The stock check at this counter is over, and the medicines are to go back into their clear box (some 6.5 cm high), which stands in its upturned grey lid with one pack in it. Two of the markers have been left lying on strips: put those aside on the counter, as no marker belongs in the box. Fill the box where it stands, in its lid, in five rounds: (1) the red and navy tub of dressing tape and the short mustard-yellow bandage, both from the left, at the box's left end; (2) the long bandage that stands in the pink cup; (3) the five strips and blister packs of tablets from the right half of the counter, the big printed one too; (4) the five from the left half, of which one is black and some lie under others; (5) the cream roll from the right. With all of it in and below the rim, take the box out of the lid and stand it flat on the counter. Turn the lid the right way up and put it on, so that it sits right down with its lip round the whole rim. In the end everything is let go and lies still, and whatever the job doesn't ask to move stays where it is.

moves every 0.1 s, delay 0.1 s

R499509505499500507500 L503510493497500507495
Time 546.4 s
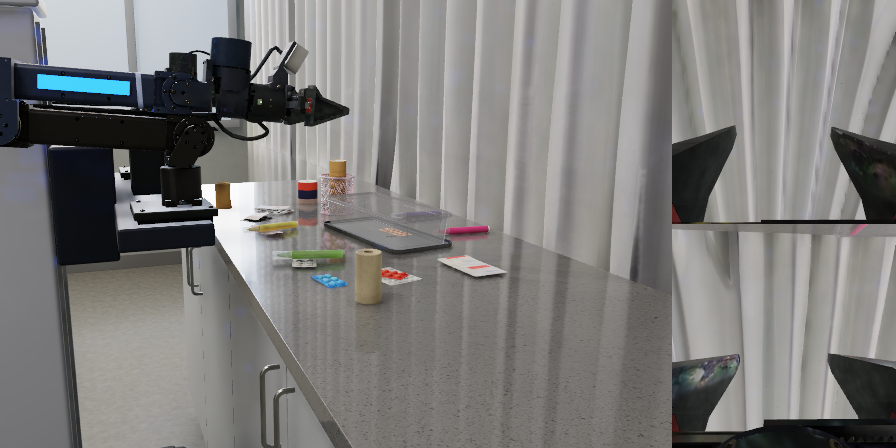C512 R501509514594511532468503595084 L457504634594505534466505594085

R498518511498501515500 L506519487494500514495
R498524513498501519492 L507527486492498518493
R498526511498503520492 L506529487492497519500
R498527511498503520491 L506529487491497519494
R497526512499503519495 L506528487491497518500
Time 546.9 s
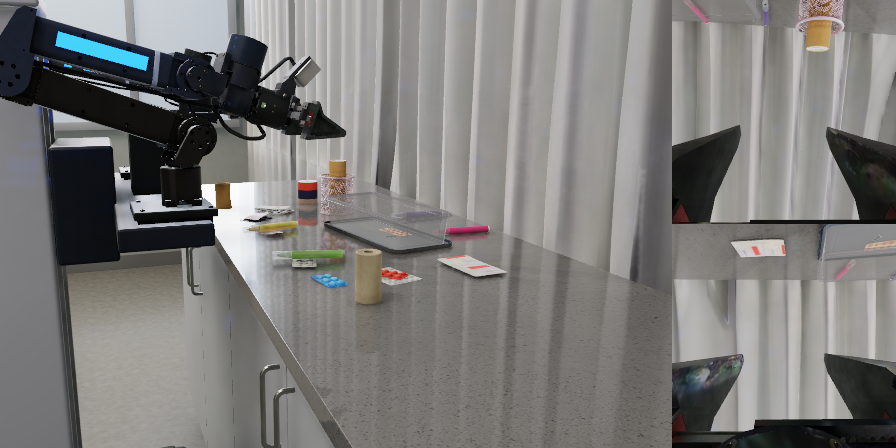C512 R500521520587540530468499595075 L461517625589535530466506594075

R497526512499503519493 L506529487492497518493
R498526512498503519495 L506529486492497518495
R498526512498503519494 L507528486492496517493
R497526512498504519500 L507528486492496517495
R497526512498504519493 L506528486492497518493
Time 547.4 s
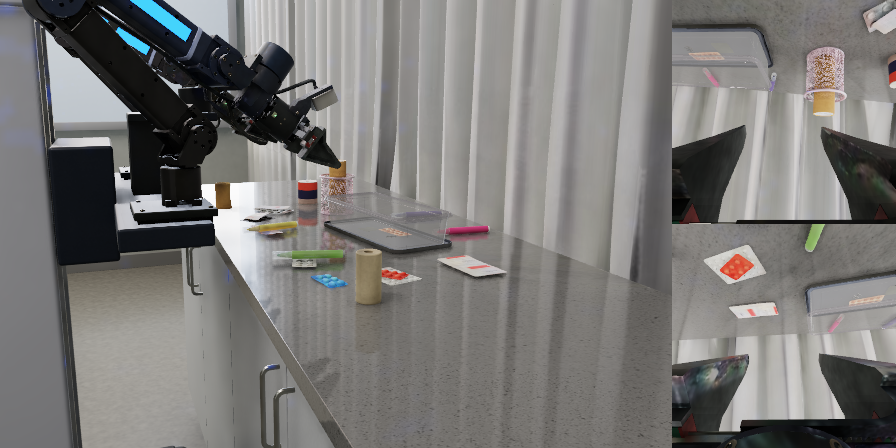C512 R498534526570567523473495596065 L464532618572565526460508592065

R497527512498504520495 L506529485491498518495
R496527513498503520493 L505530483491498518493
R495528513497503520495 L505530483492498519495
R494528512497503520494 L504530484492498519493
R494529511497503520500 L504531485492498519495
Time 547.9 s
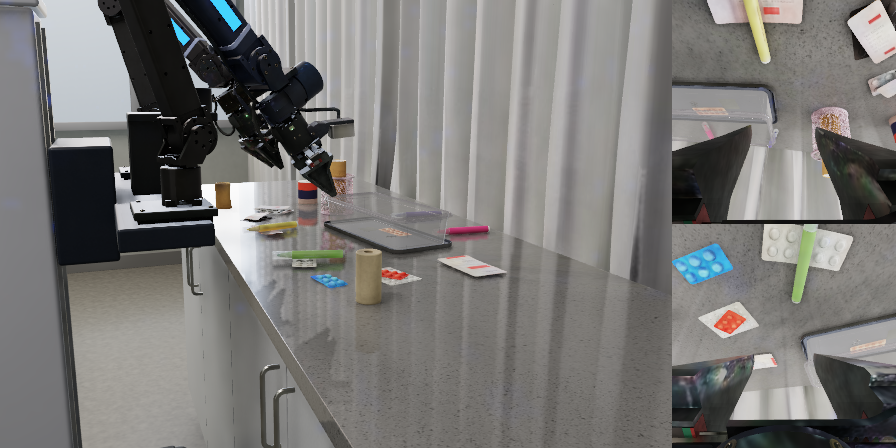C512 R497546531549586516480494598055 L467544612550585518456507589056

R494529510496504520493 L502532486492498520494
R494529509495504520495 L502532487493498520500
R495518505497503513500 L499520492496499513500
R495517503497502512495 L498518494496499512495
R496518503496503512495 L499520495496498513495
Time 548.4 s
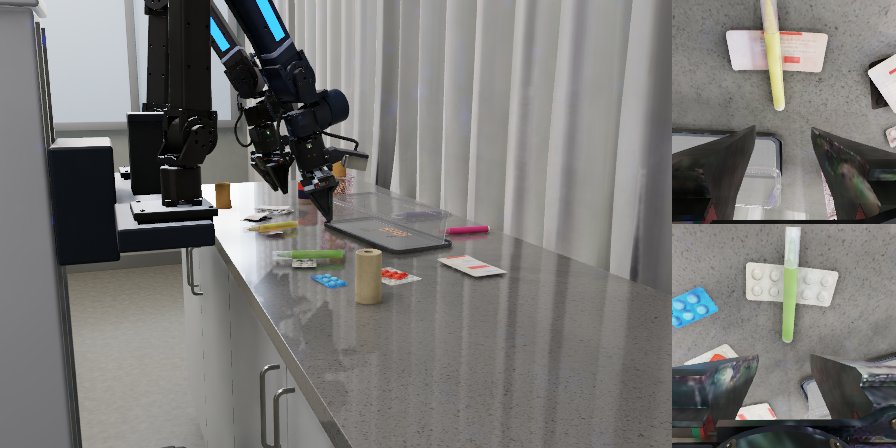C512 R496558535525597508486495599047 L469556606525596508452505587048

R495519502496503513500 L498521494496499513500
R495512500497502509500 L496513497498499509500
R495510499498501507500 L496511498499499507495
R496511499498501507500 L496512499499499508495
R496511499497502508500 L496513499498500508500
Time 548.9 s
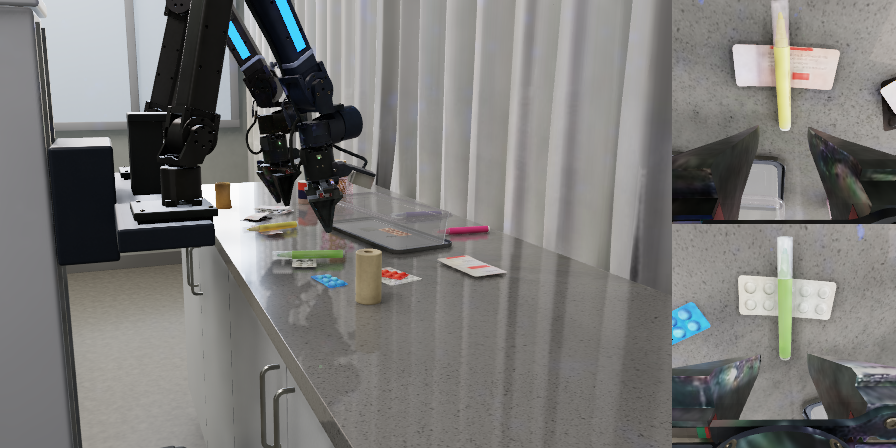C512 R495564537512599504489497599044 L470563603512599503449504586042

R496509499497501507500 L496511500499500507500
R495509498497501507500 L496510500499500507500
R495509497497501507500 L495510500499500507500
R495509498498501506500 L495510500499500507500
R495507498498501505500 L495508500500501506500
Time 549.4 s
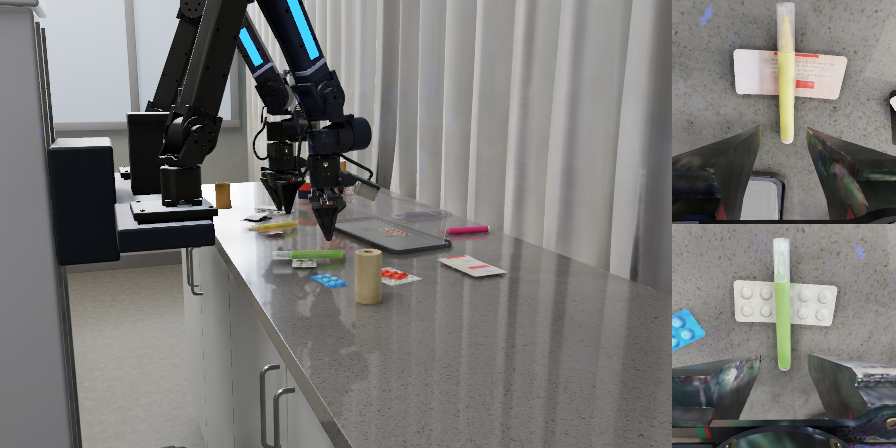C512 R495568537504600502491499600044 L471567603504600500448502585040

R495504498498501504500 L495505500500501504500
R496502497498501503500 L494503501
R496502497 L495503501
R496503497 L495503501
R496503497 L495503501
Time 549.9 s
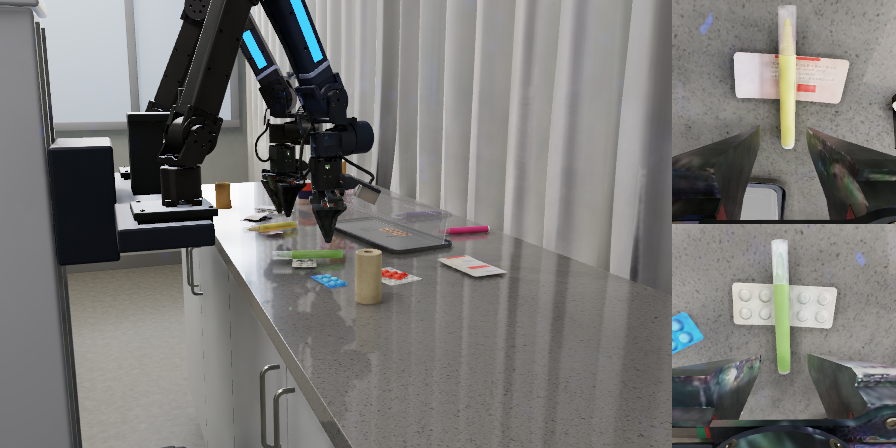C512 R495568537501600501492500600044 L470568602501600499448502585040

R497501498 L496502501
R498500499 L497501501
hold
hold
hold
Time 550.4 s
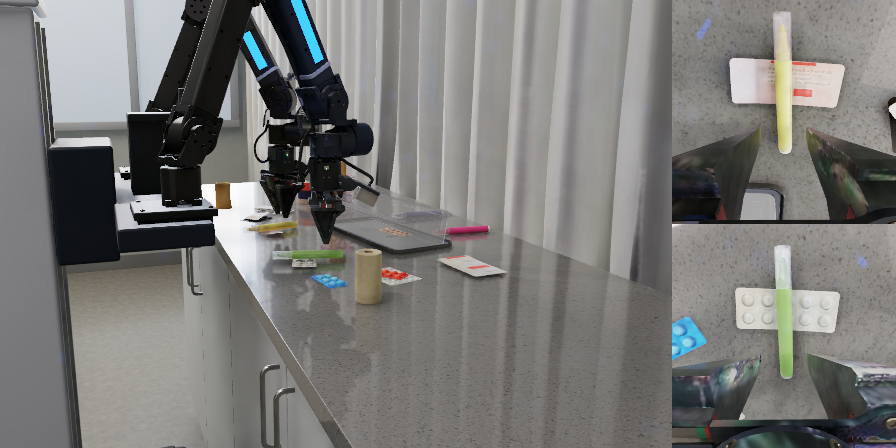C512 R494569537500600499492501600044 L469569602500600499448501586040

hold
R500506500 L500505501
R500511500 L500510501
R501513501 L501513501
R501513501 L503513500
R500513501 L504513500
R500513501 L503513500
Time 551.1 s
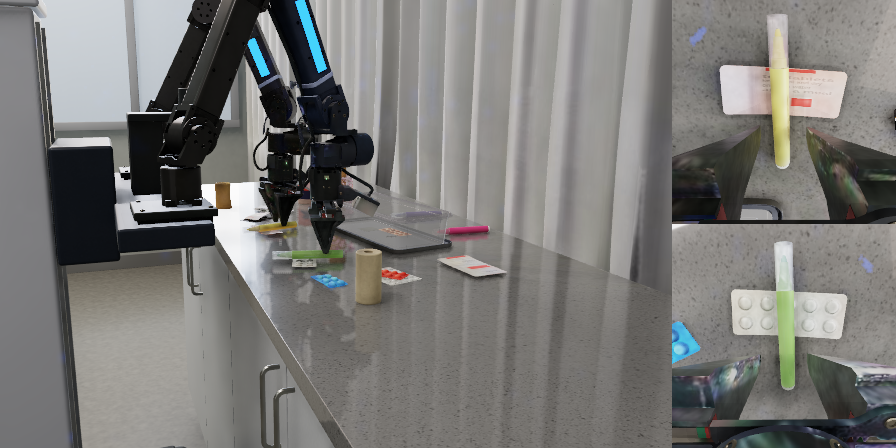C512 R494574536499600499493501600044 L468574602498600499448500586040

R501508501501499499460 L503508501501500498460
R501503501501499499460 L503502501501500498460
R500501501501499499471 L503500500500500499475
R500501500500500499487 L502500500500500499486
R500501500500500500487 L502500500500500499486
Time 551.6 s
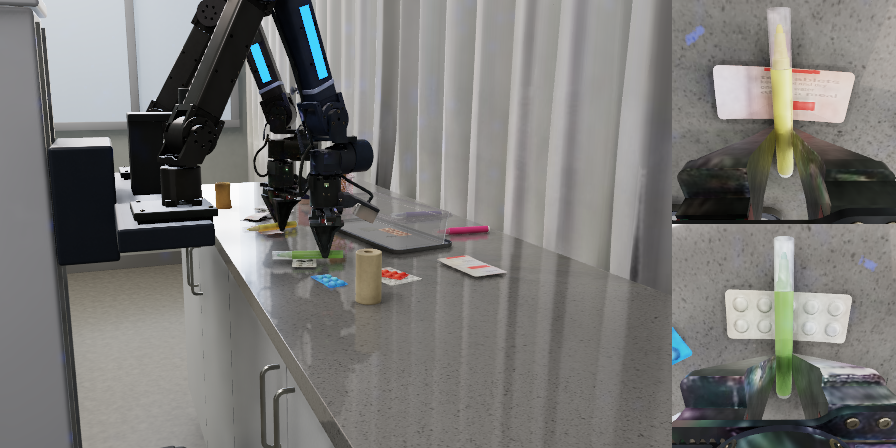C512 R494576537500600499493500600014 L469577603499600500448500586014

R500501500500500500487 L502500500500500499486
R500486500 L501485500
R500470500 L500470500
R499475500 L500475500
R498490498 L498491500
R498499497 L496499500
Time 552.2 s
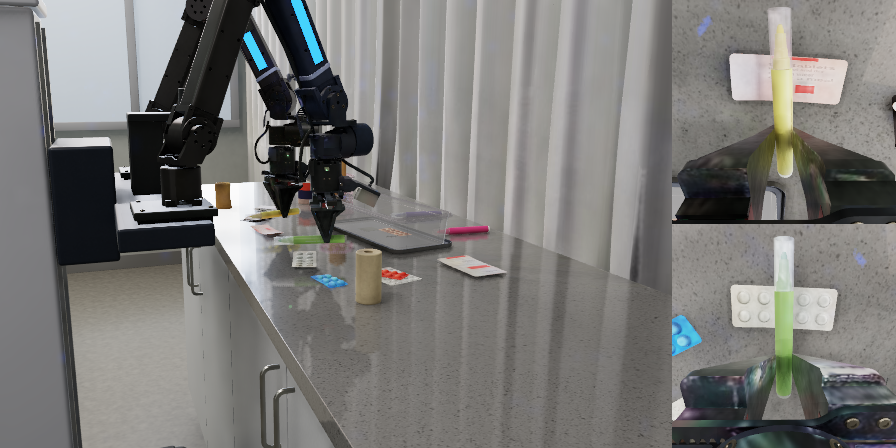C512 R494569537500600500493500600014 L470569603501600499448501586014

hold
hold
hold
hold
hold
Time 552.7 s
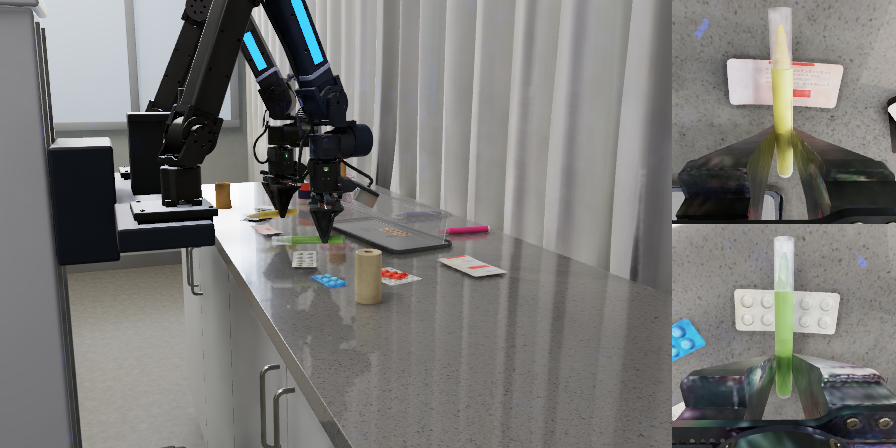C512 R494569537500600500493500600014 L469569603500600500448500586014

hold
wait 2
R509493490 L501495508
R519487481 L501489516
R517489482 L501490516
R517494481 L500496520
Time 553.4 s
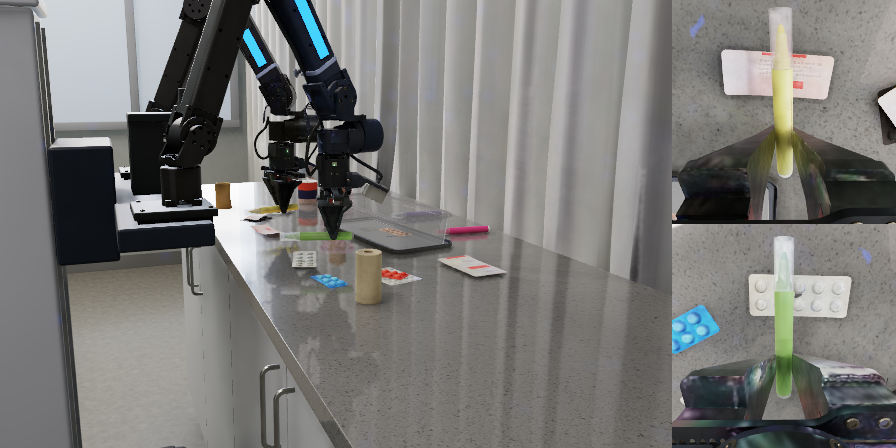C512 R499566533500600500494500600014 L470566606501600500448501585014

R520497477 L499501527
R526497473 L500502533
R515499483 L500501521
R515500483 L501505519
R519501479 L501510522
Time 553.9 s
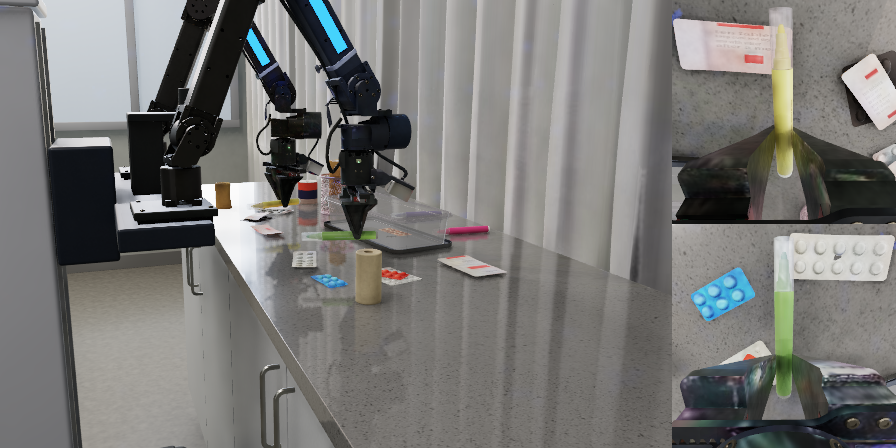C512 R509564523500600500494500600014 L469566617500600500448500585014

R525501473 L501513528
R516501483 L502509519
R515502483 L503509509
R520503479 L503511503
R525503474 L501514503
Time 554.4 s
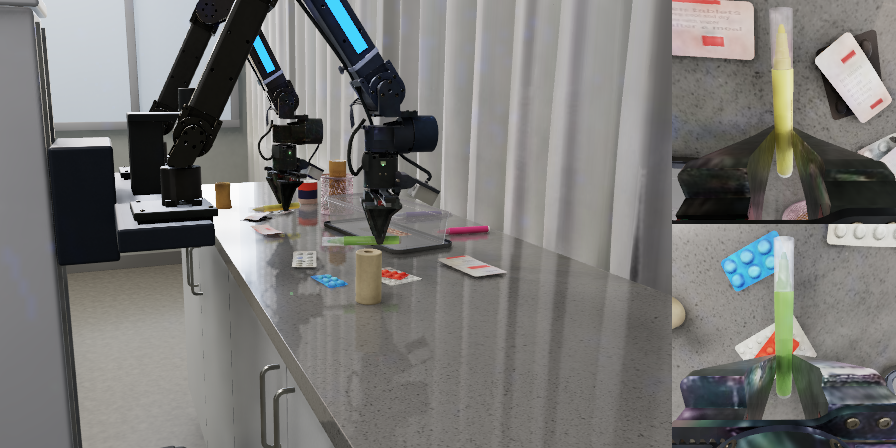C512 R520565511500600500494500600014 L469571626499600500448500585014

R516503484 L501510502
R515503484 L501509501
R519504479500498500490 L502510500
R525505474 L501513500
R516504483 L500509500
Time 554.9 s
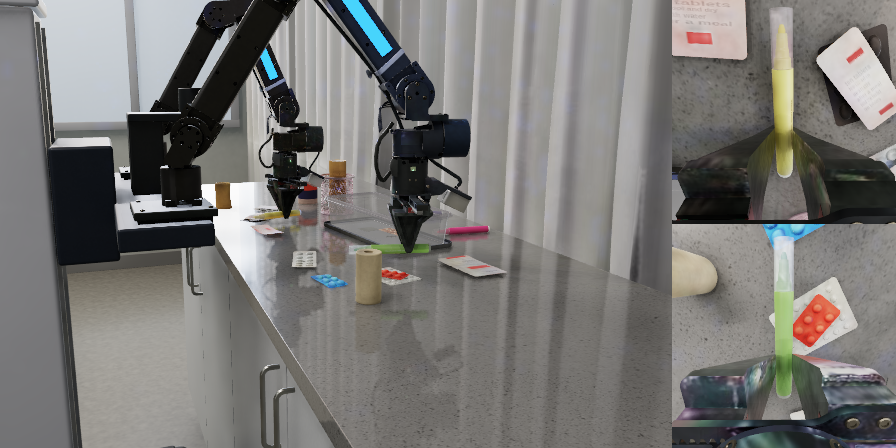C512 R530565502501600500494500600014 L469575626499600500448500585014

R515506484 L500505500
R519508480 L501502500
R522509477
R515507483
R510510490 L500502500
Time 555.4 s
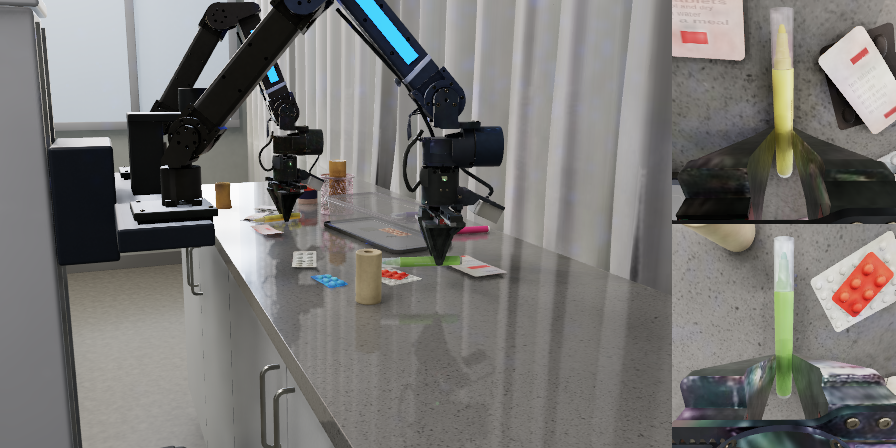C512 R540568492501600499494501600014 L469576626500600500448500586014

R508513493
R507513493
R506511495
R504508497
R502508499
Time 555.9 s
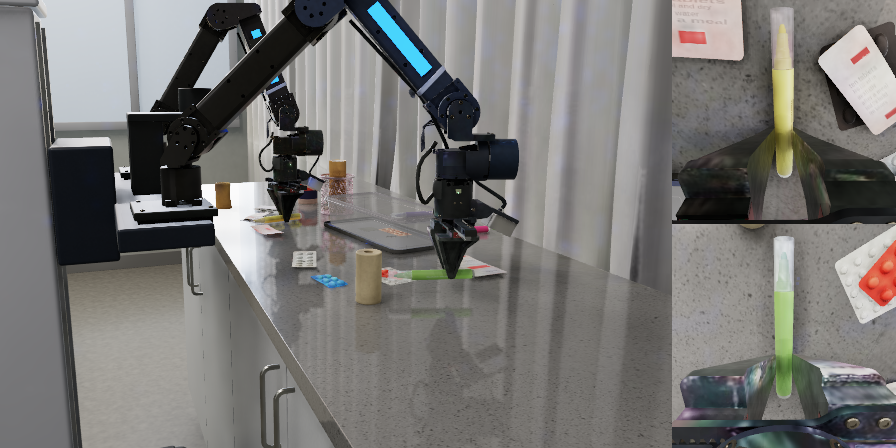C512 R543572488500600499493501600014 L469577626500600499448501586014

R501509501
R501510501
R501511501
R500512502
R500509502
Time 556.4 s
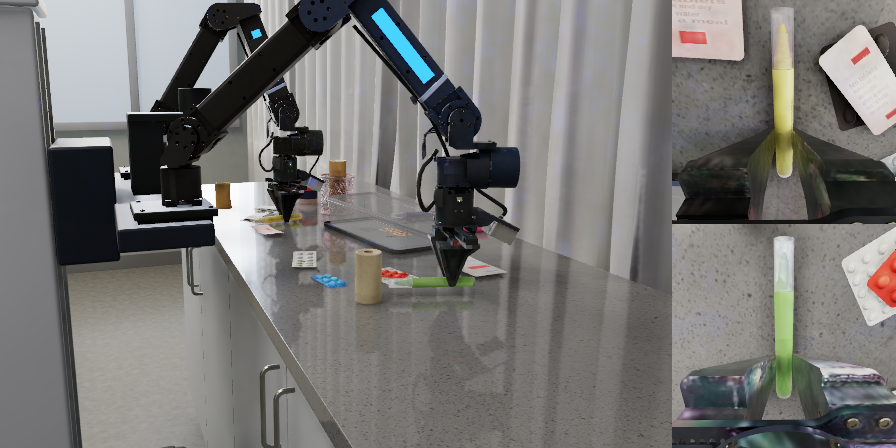C512 R544575487500600499493501600014 L469577626500600499448501586014

R500506502500500500517 L500500500500499501517
R500504502500500500517 L500500500500499501517
R499504502501500500513 L500500500501499500513
R499504502
R499504502
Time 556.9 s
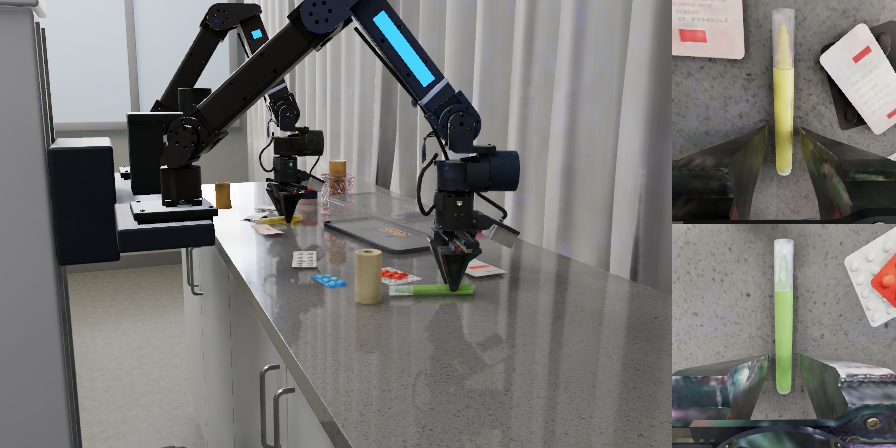C512 R544576487500600499493501600029 L469577626500600499448501585029

R500502502
R500501502
hold
hold
hold
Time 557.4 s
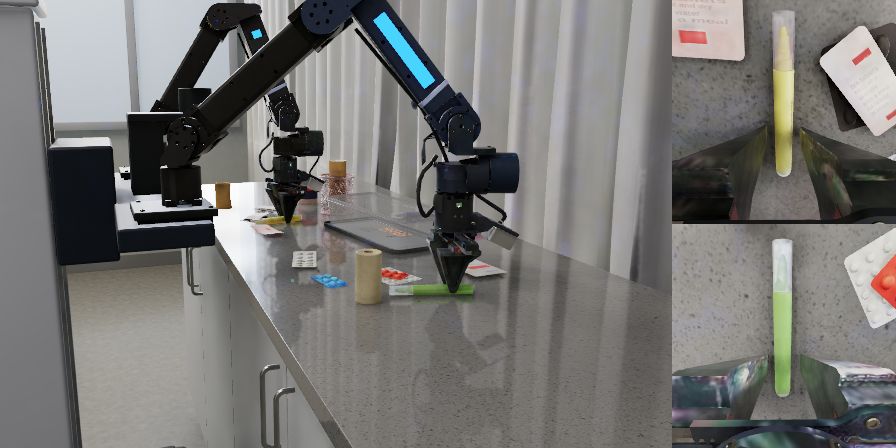C512 R544577488500600500493500600029 L469577626499600500448500585029

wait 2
R498491501500496500500 L499488501502497501500
R496482503499493501500 L498476502505494502500
R491479508499489500500 L492476506509489504505
R486481511499486500500 L486484510511485506505
R481488514499483501507 L481489515513483506506
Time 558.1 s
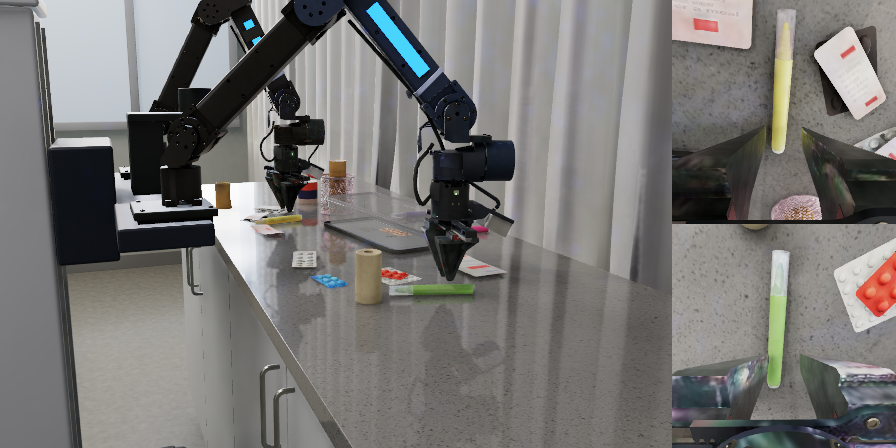C512 R541571491500600500482500598029 L468569628496599510439490578033

R480491516499482500507 L481488519514482504500
R478493518499482499507 L480489520515482503506
R479493519499482499500 L479490520515483503500
R479494519499482499505 L479490521515483502506
R479496519499482499500 L479490521516483501500
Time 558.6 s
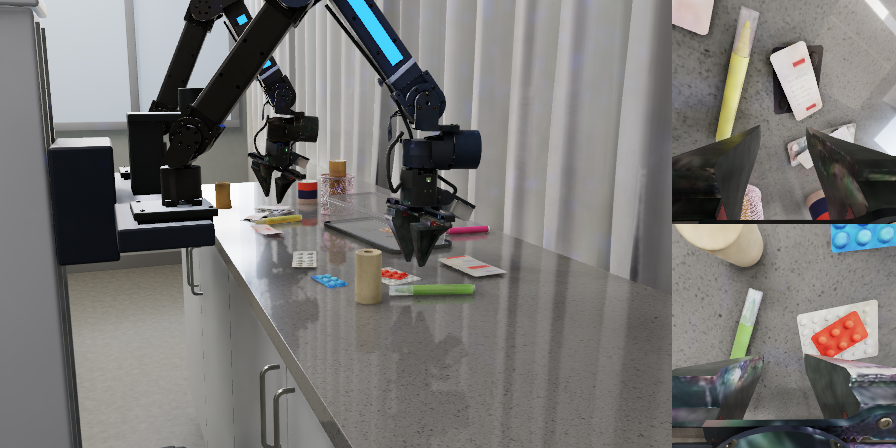C512 R530569499498600500458500591039 L461565636487595528423473558041

R479496519500482499505 L479491522516483500505
R479496519500482499500 L479491522517484500500
R479497520500482499505 L479491523517484499505
R478498521500482499500 L479491523517484499500
R478498520500482499505 L479491522518485498506
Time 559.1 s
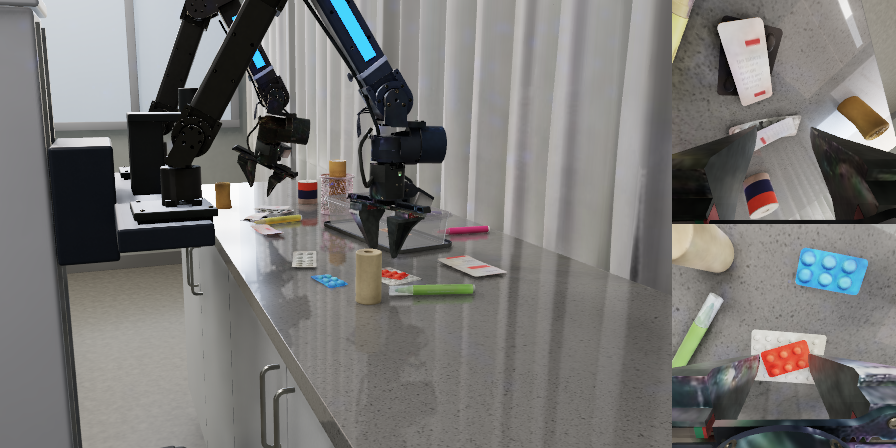C512 R517568510498600499432499573047 L451561646477585548411462526049

R478498520500482498500 L478491522518485497500
R478498520500482499505 L479491522519486496505
R478499521500482499500 L481491523519487495500
R478499520500482499500 L481492523519488495505
R478500520500482499500 L480492523519488495500
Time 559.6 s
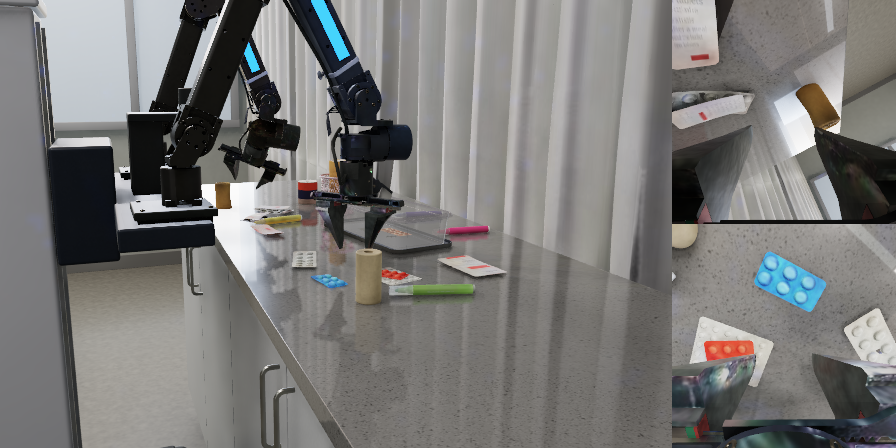C512 R505568519499600499414499551054 L441558655469570564407464496057

R478500520500483499506 L480493522520488494506
R478501520500483499506 L480494522520489494500
R478501520500483499506 L480494522520490493505
R480502519500483499500 L482495521519491493500
R488501512500489499500 L489496514513494495500
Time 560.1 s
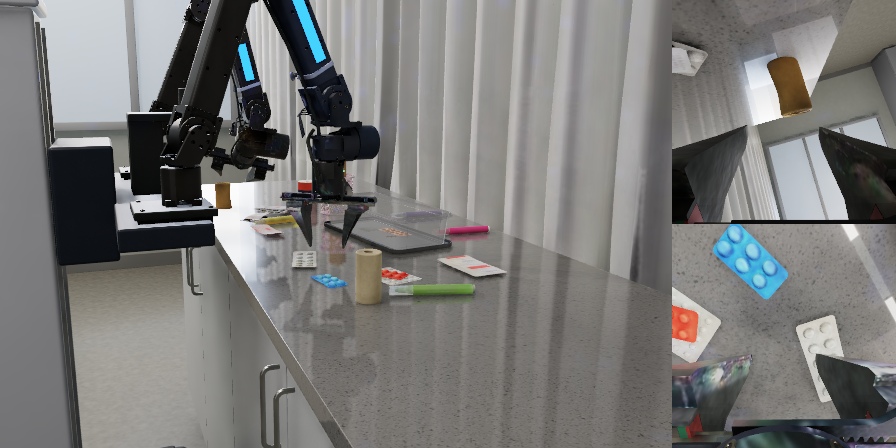C512 R494569528499600499404499528061 L432556664464554576407476473064

R490501510500491499500 L490497512512495496500
R490502509500491499500 L489499512512496497500
R489502510500490499500 L488499512512496497500
R493501507500492499500 L492498510509497497500
R495502505500493499506 L494499507508497497507
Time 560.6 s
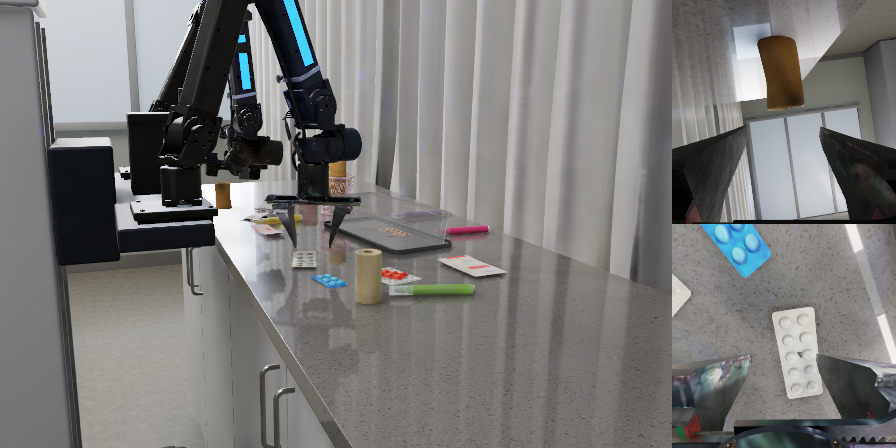C512 R488571534499600499401499511062 L427556669461542582408489462064

R495503504500494499506 L495501504508498498507
R495503503500493500500 L495501503508498498500
R496503503500493500500 L496501503508498498500
R495503504500494500500 L496501503507497498500
R495503504500494500500 L495500503507498499500
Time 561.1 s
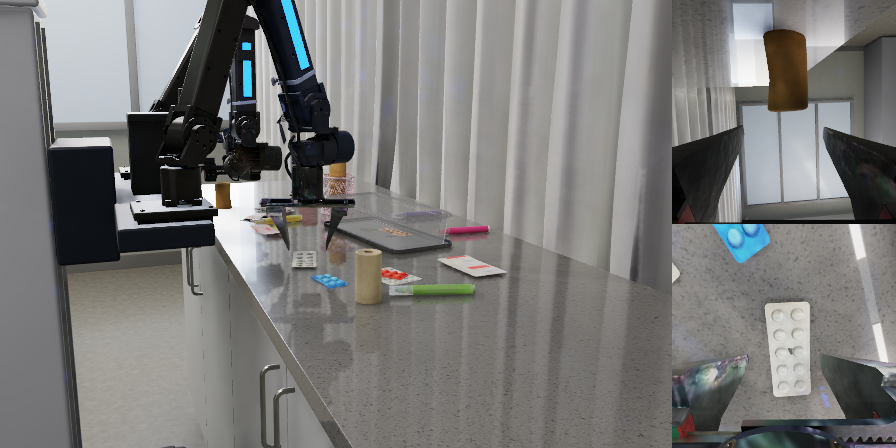C512 R486573536499600499400499502067 L427557671460535585409498458071

R497501502500496500500 L496499502504499500500
L497499501
L497499500
L497499500
L497499500
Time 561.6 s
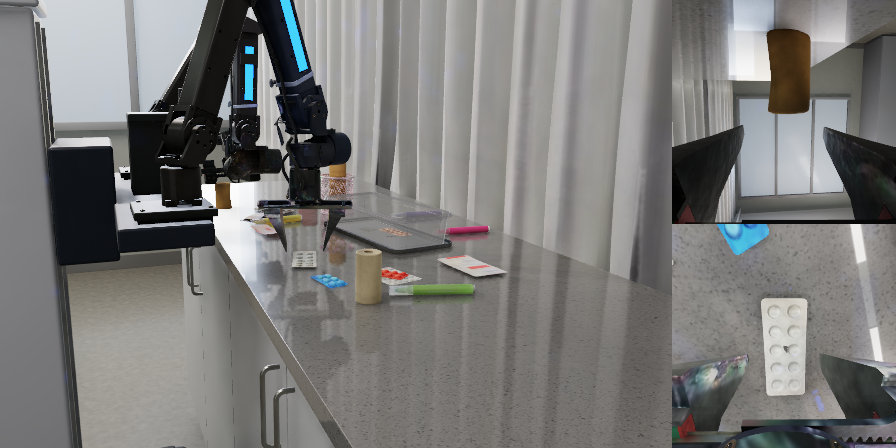C512 R485573536499600499400499499067 L427557671460532586409501458071

L497499500
L498499500
L499500500
hold
hold
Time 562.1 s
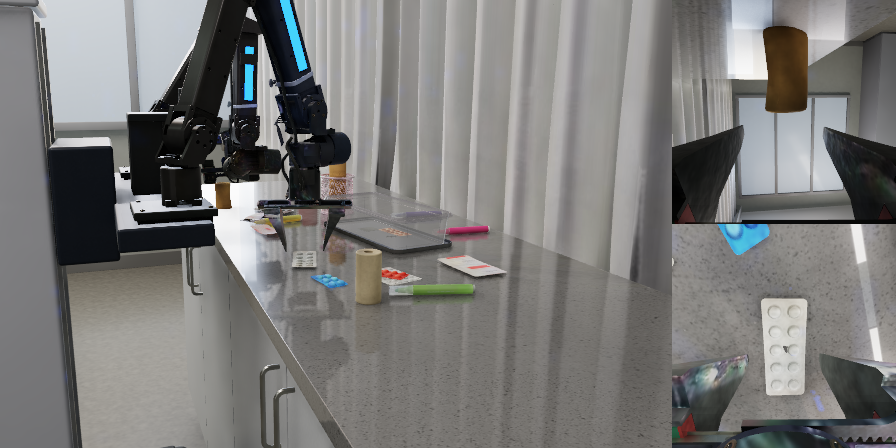C512 R485573536500600499400499498067 L426557672460532586410500457071

L498507502
L497515505
L498519507
L500519508
L500519508
L500518508
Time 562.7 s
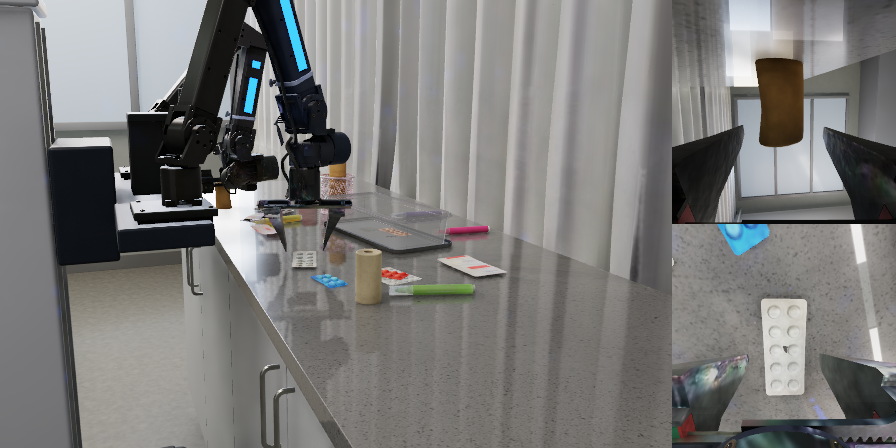C512 R485573536499600499400499498067 L424564674459531586410499457071

L502511506
L503504503500500498460
L503502501500500499460
L501502500500500499463
L500501500500500499482
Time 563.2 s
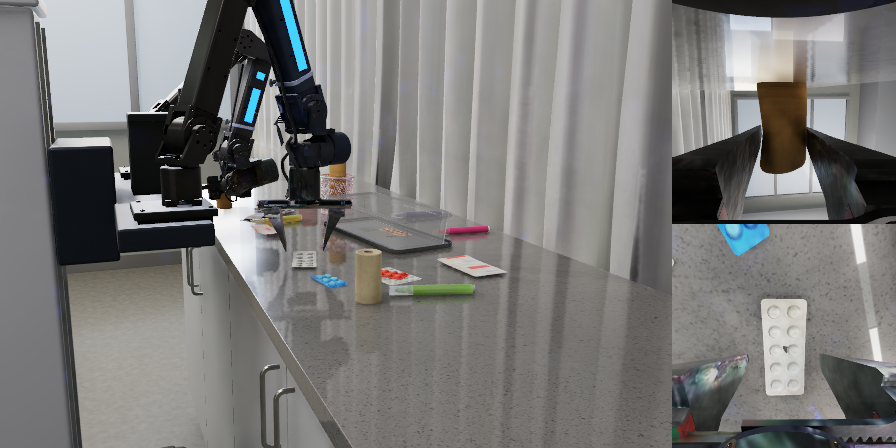C512 R485573536499600499400499498067 L424568676459531586410500457032

L501501500500500499489
L501501500499500500489
L501501500499500500489
L500486499
L500471499
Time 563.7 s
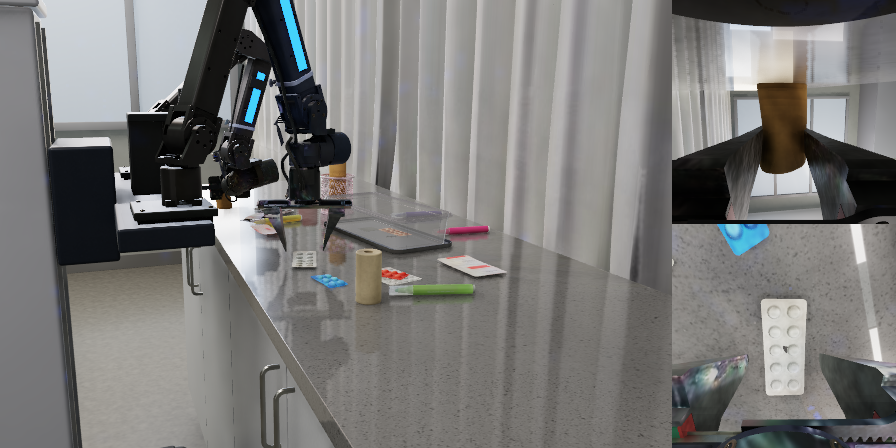C512 R485573536499600499400499498067 L424567676459531586410500457032

L500477500
L500492499
hold
hold
hold
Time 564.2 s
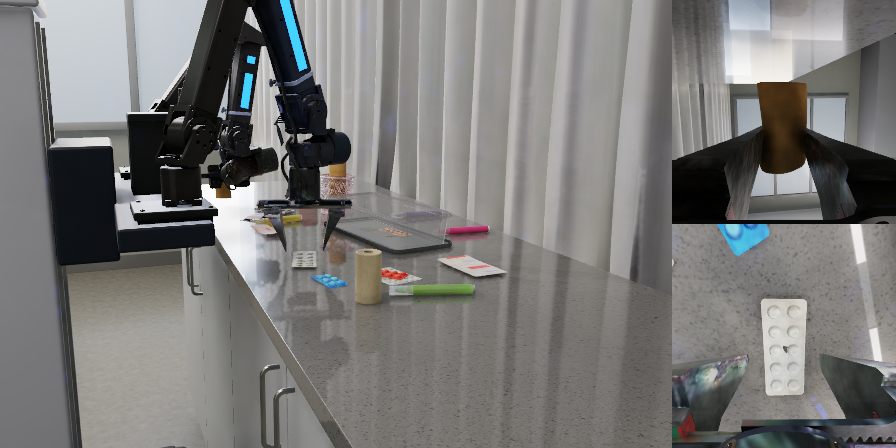C512 R485573536499600499400499498067 L424561675459532585410499456032

hold
hold
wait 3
L511494493495501495490
L523488485489502491490
L518492485489502493490
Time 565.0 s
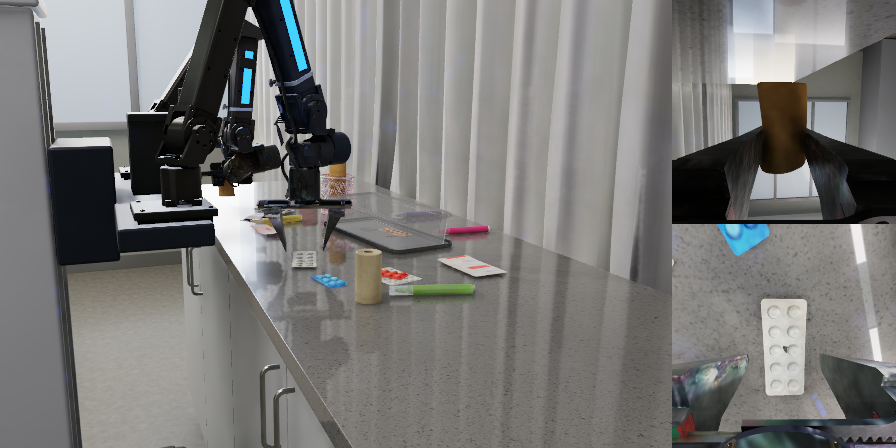C512 R485573536499600499400499498067 L428558674462536585409503458032

L515497482488501496490
L522497480488500495490
L528495478488501493490
L525497476487500493490
L526497476487500493490
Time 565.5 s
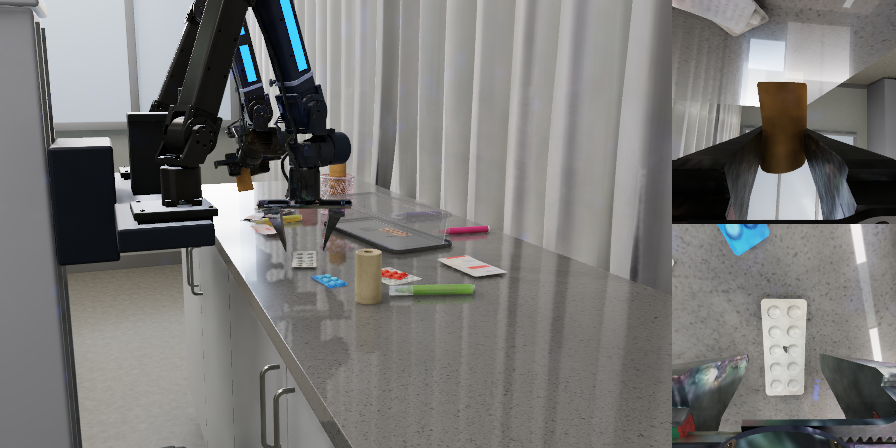C512 R485573536499600499400499498067 L440555666470554578409507460032

L527497477487500493490
L527497477487501494490
L528497477487501494490
L529497477487501493490
L529498477488501493490
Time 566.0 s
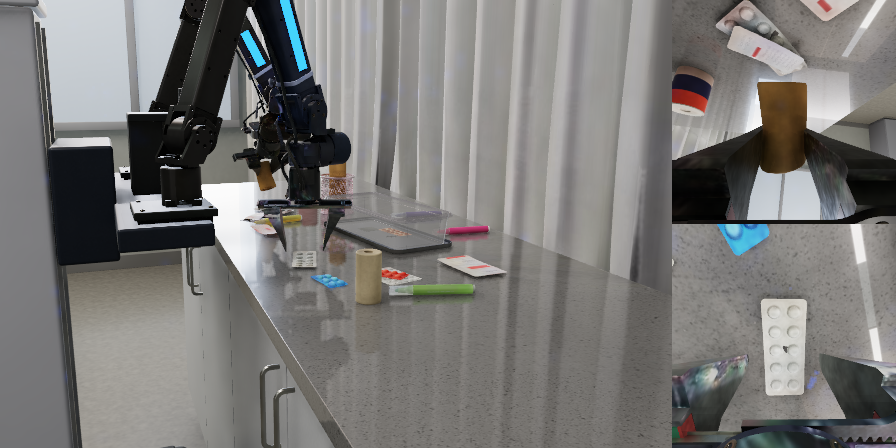C512 R485573536499600499400499498067 L455553656479572566409511460032

L529498476488501493490
L529498477488501493490
L529499477487501494490
L530500477487501494490
L529500476487501494490
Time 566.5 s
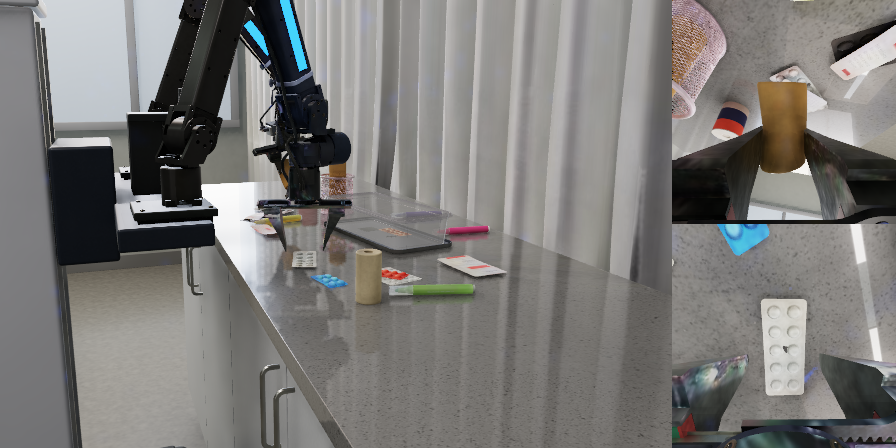C512 R485573536499600499400499498067 L471551646492585552410516459032

L529500476487501493490
L530499476488502493490
L530500477488502493490
L531500477488502493490
L532500477487501493490
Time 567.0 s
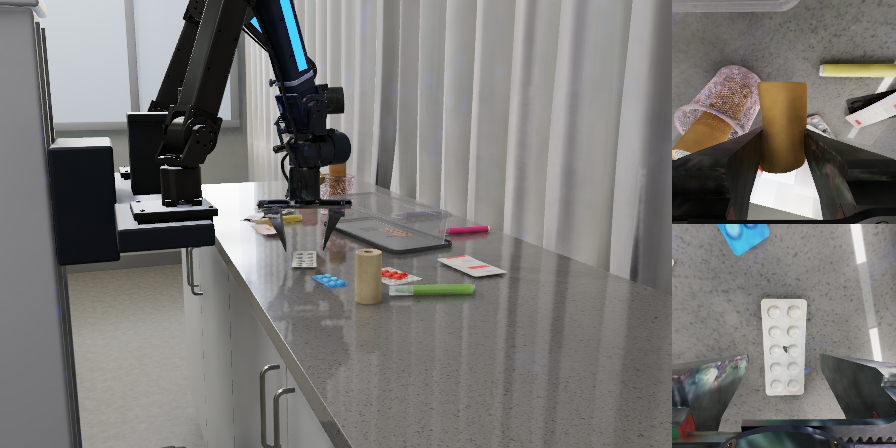C512 R485573536499600499400499498067 L487550634505594534412520457032

L533500476488501492490
L532501476488501492490
L533502476487502492490
L534501477487502492490
L534502476488502492490
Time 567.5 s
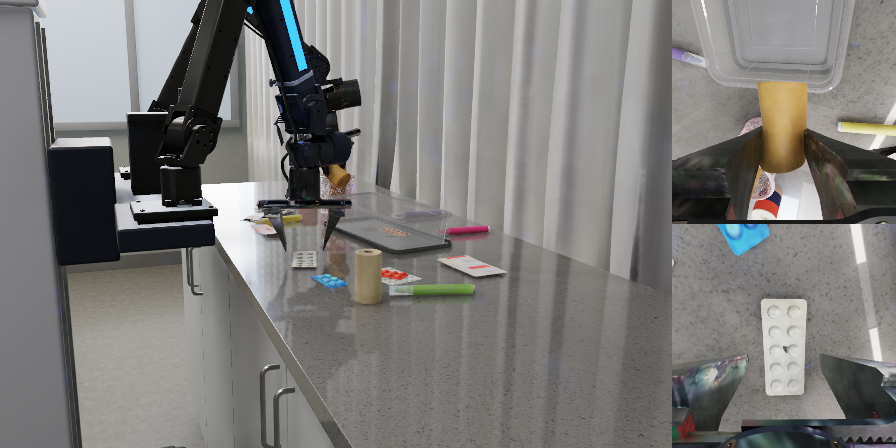C512 R485573536499600499400499498067 L501550625517597517414523455032

L534503476488502491490
L534503476488501491490
L531510481492501494490
L527517484496501497490
L516525492
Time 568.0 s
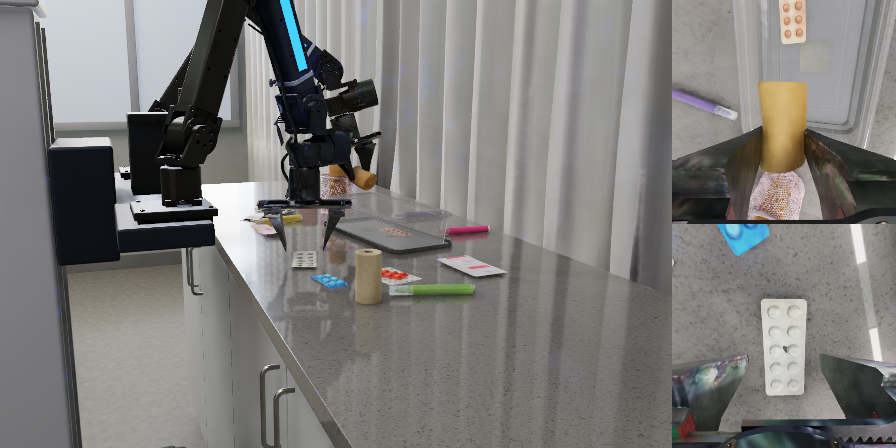C512 R485573536499600499400499498067 L515552616528596503416526453032

L509528499
L507528503
L506525503
L506520502
L505511501
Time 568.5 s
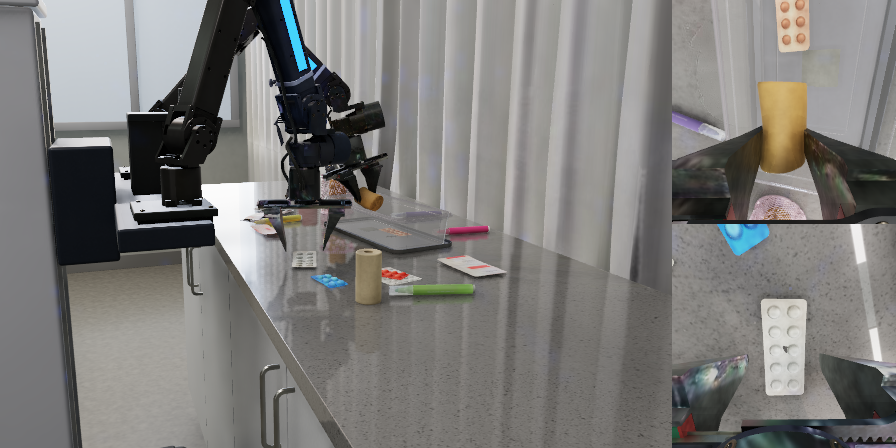C512 R485573536499600499400499498067 L518565615528596502416525452032

L504510501
L504511502
L503512502
L503510501
L504510501
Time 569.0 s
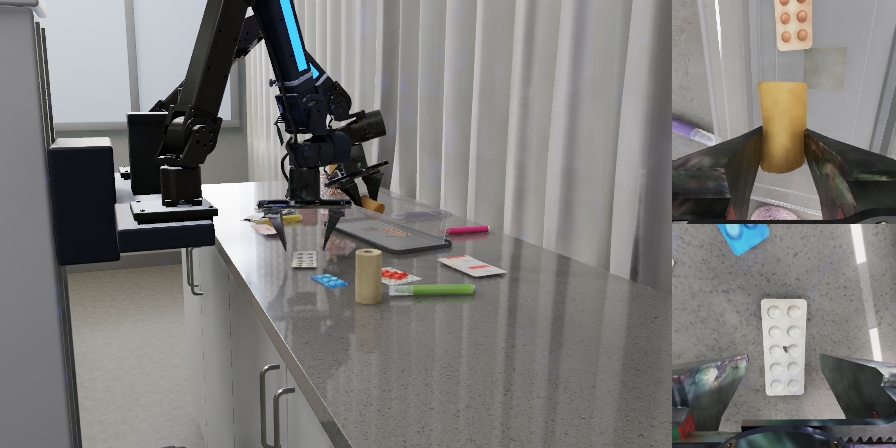C512 R485573536499600499400499498067 L519568616528596502416526452032

L503510501
L503510501
L503507501499501500514
L502504501499501500508
L502502501
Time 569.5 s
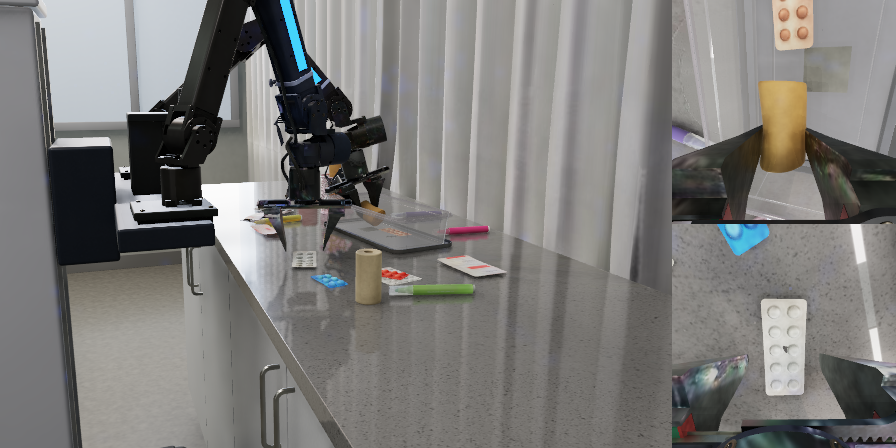C512 R485573536499600499400499498067 L520571616528596502416525452038

L502503500
L502502500
L501503500
L500503500
hold
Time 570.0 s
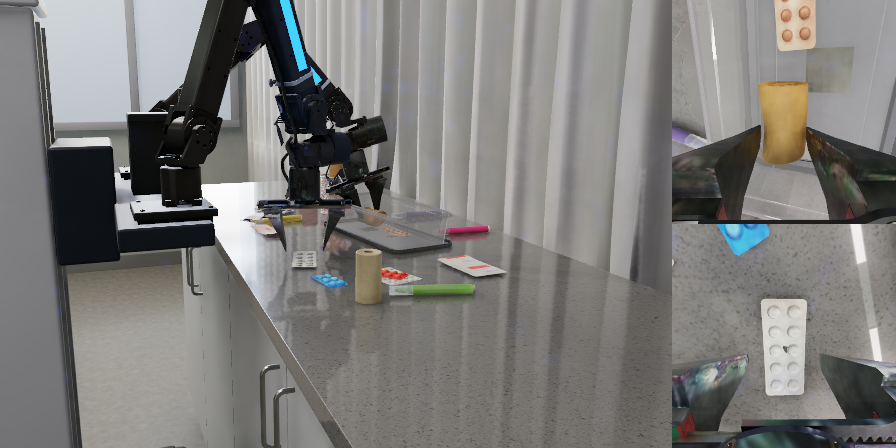C512 R485573536499600499400499498067 L520571616528596501416525453040

hold
hold
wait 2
L494482500
L489464499
L488453501501501500500
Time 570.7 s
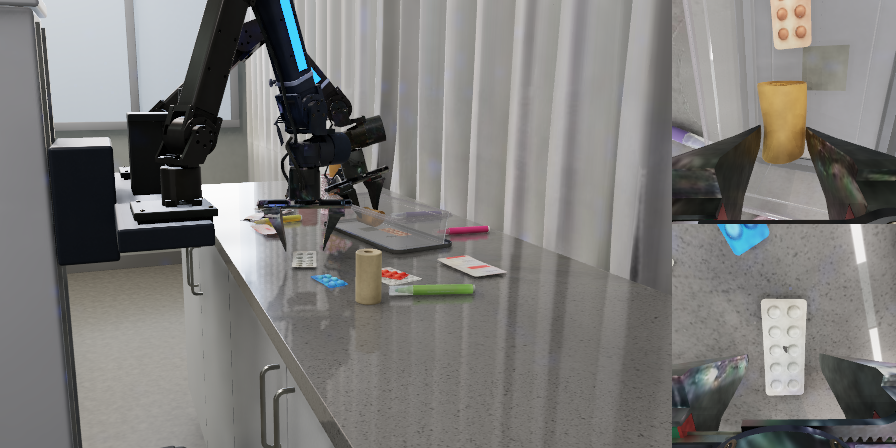C512 R485573536499600499400499498067 L518569616528596501415525453040

L488455502501502501500
L484470515502506504506
L482480527503509505506
L485486531503509504500
L485488530503509503506
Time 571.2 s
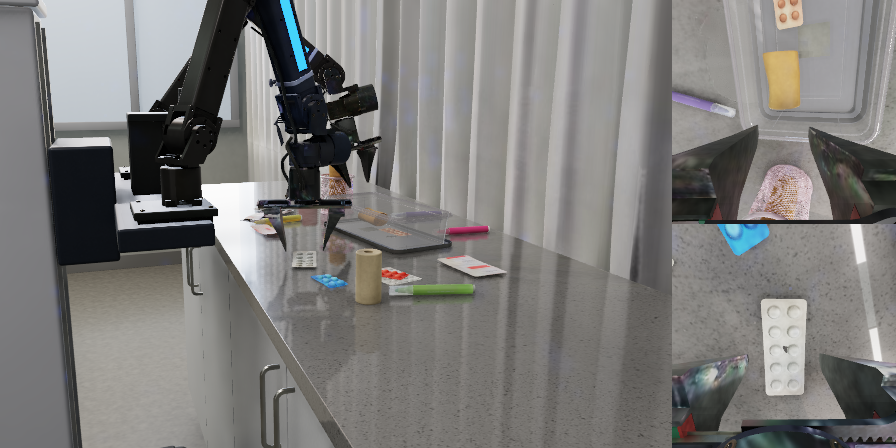C512 R485573536499600499400499498067 L512553625525597501411523460045

L485489529503510503505
L484489533503511504500
L489493522502508503500
L489493521502508502506
L488492525502509502506
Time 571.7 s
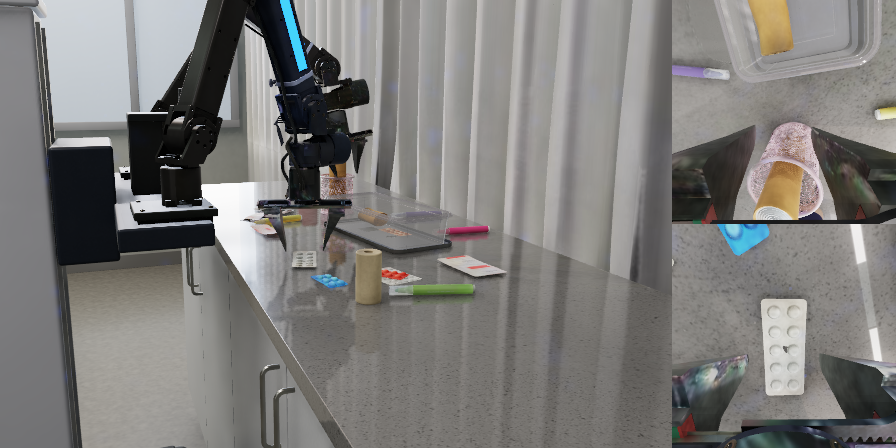C512 R485573536499600499400499498067 L506550636520598501406519472050

L485491535502510503500
L490493524502507502500
L490495521502507502505
L488495525502509503505
L484495536502510503500
